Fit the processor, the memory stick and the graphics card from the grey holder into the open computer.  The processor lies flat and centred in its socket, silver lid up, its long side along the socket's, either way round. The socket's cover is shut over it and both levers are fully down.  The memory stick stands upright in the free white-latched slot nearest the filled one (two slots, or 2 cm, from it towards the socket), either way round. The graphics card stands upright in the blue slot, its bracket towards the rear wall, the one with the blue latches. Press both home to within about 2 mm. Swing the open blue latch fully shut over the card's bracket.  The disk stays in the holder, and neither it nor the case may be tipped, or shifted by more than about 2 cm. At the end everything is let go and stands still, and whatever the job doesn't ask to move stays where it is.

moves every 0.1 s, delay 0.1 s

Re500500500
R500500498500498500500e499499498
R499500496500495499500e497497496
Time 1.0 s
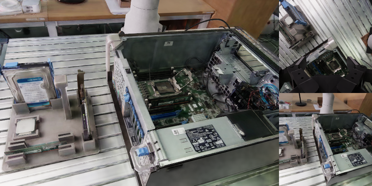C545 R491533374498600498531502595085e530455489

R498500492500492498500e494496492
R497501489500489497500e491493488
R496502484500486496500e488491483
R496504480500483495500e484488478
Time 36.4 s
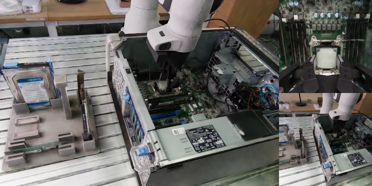C545 R538608371498600506472494596042e525451427

R505490507
R505490507
R505490507
R504490507
R504492506
R503495504
R503497503
R502499502
R502499502
R502499502
R502499502
R502499502
R502499502
R502499502
R502499502
R502499502
R500499501500501500514
R498498501
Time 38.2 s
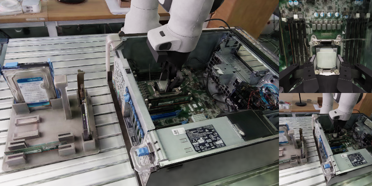C545 R538608371498600506472494596042e525451428

R498498501
R498498500
R500494496498500500495
R499491496498501500495
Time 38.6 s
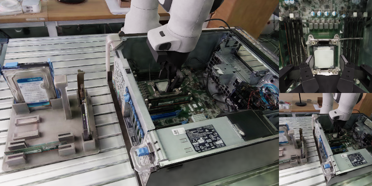C545 R538609373498600507472493596055e525451428

R498487497498501500495
R496484499
R496485500497500499500
R497488501496499499500
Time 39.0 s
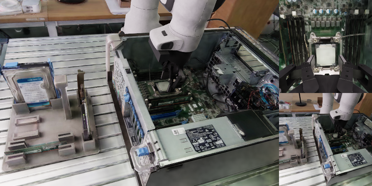C545 R539608372498600506473494596050e526451428

R497491502495498499500
R499493503494498498500
R498493503495498499500
R498493503496498499500
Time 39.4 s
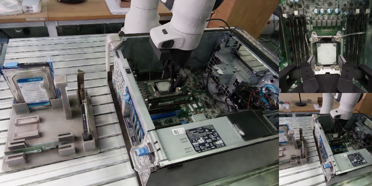C545 R540608372499600503472497596050e525450429

R496493502497499499500
R495492502
R494493503
R494493504
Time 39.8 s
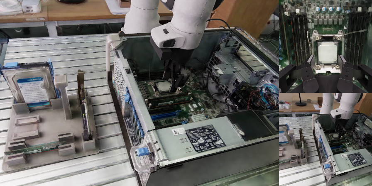C545 R540608371499600502472498596050e525450429

R494493503
R494494502
R495495501
R495497499
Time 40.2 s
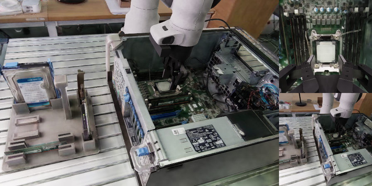C545 R540606373500600500472500596050e524449431

R496500499
R497501499
R498502499
R499502499
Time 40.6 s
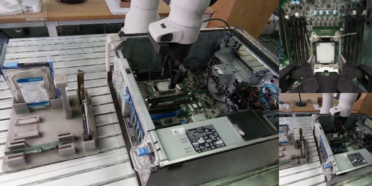C545 R539605372500600500472500596050e523449433

R500502499
R500502499
R500502499
R500502499
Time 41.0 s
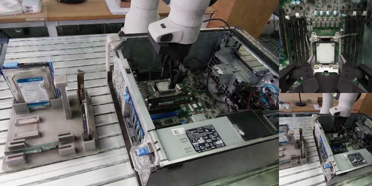C545 R539605372500600500471500596050e523449433

R500502499
R500502499
R500502499
R500502499
R500502499
R500502499
R500502499
R501503499501500500473
R501504499501500500473
R501505498500500500474
R501505498500500500489
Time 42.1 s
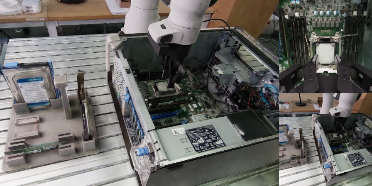C545 R539606372500600500471500596029e524449432

R501505498
R500505498
R500504498
R500504497
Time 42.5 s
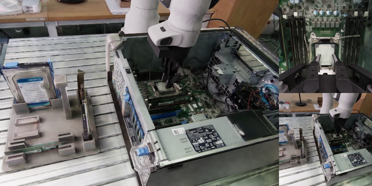C545 R539607373499600501470498595024e524450430

R499504497
R499504496
R497504496
R496503496
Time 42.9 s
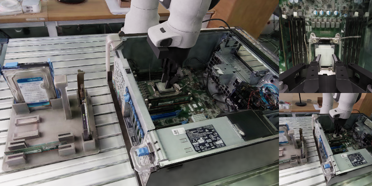C545 R538608373499600502469498595024e525450430

R494503495
R493503495
R492503495
R492503496
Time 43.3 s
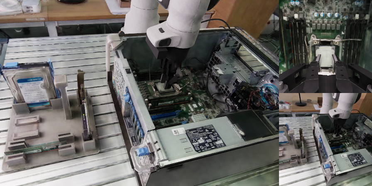C545 R537608372499600501469498595024e524450429

R492502496
R493502496
R494502497
R496502497
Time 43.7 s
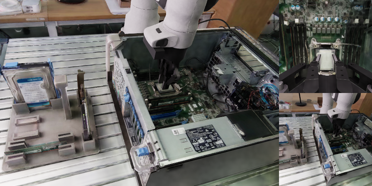C545 R535608371499600501469499595024e524450429

R498502498
R499502498
R499502498
R499502498
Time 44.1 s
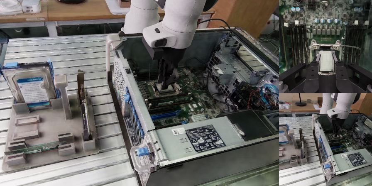C545 R535608371499600501469499595024e524450429

R500502499
R500502499
R500502499
hold
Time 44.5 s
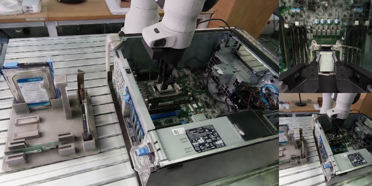C545 R535608371499600501470499595024e524450429

R500495500
R500488501
R509476505499501500476
R519464508499501500476
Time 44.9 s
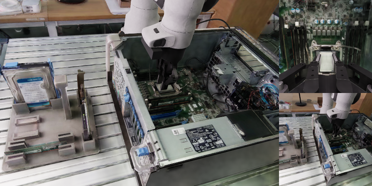C545 R535608371500600501471499596024e524450430

R535454512500501500476
R548447515499501499491
R555451518
R555459520
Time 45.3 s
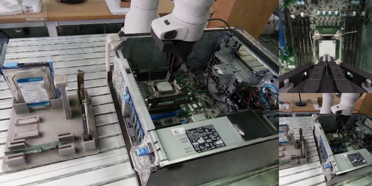C545 R542600372500600502471498596001e522448437

R545469520
R543481521
R543490521
R538493518
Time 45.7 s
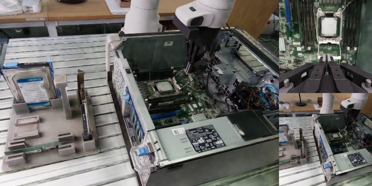C545 R556593375500600500469500595001e521447446

R528502515
R518512510
R509519506
R505525504
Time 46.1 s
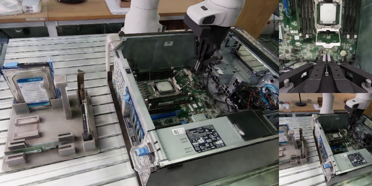C545 R563594379500600500469500595001e523447445

R501520503
R498512501
R494503499
R492496496
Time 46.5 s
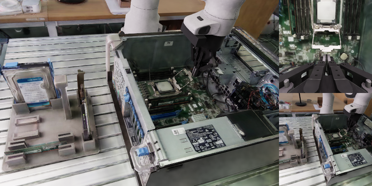C545 R562601379500600501469499595001e527448439

R487488494
R483483494
R478479494
R475477495
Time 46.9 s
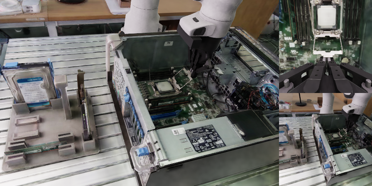C545 R559601377500600501471499596001e526448438

R472477496
R471478497
R471482499
R470485500
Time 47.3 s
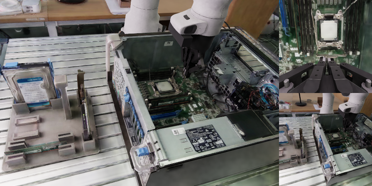C545 R551598373500600501472499596001e523447440

R470488501
R470491502
R471495503
R473498503
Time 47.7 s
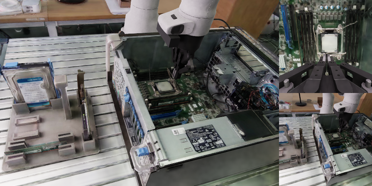C545 R543598371501600501473499596001e521447440

R477502503
R481506502
R486510502
R489514502
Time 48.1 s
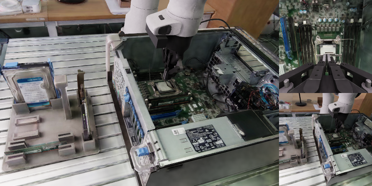C545 R536599370501600501473499596001e520447439

R492516503
R494515503
R496511503
R498509502
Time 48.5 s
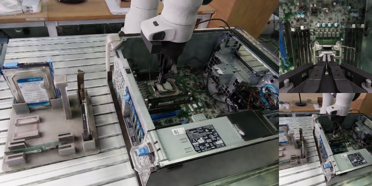C545 R533603370500600501472499596001e521448434

R499507501
R500504500
R501504499
R501504499
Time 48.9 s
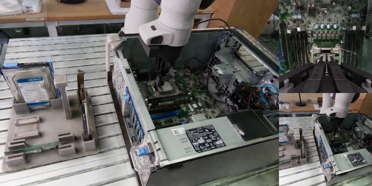C545 R532606370500600501471499596001e522449431

R502505499
R502506498
R503505499
R503504499
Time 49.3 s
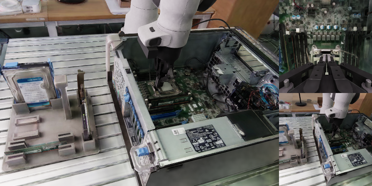C545 R532607370500600500472500596001e523450429

R503503499
R503503499
R503503499
R503503499
R503503499
R503503499
R503503499
R503503499
R504487500
R505471502
R504454501500504500540
R502438502499509500540
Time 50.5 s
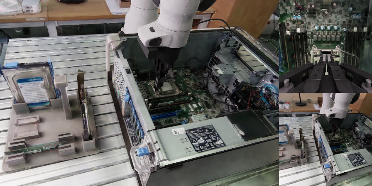C545 R532606370500600501471499596001e522449431

R492437500498513500540
R479444499498515500540
R467461498498515500540
R461476498499515501530
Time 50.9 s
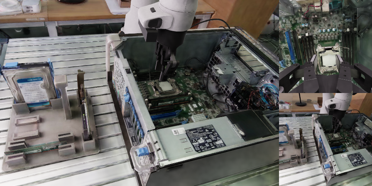C545 R529593367501600501482499598047e517447444

R470487500499511501516
R476496501500509502500
R482500500500507502500
R487501500500505502500
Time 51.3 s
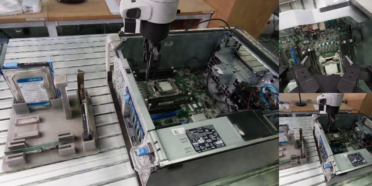C545 R519590366501600500493500600070e514446448

R492507500500504502500
R497510500500502502500
R500513500
R501510500
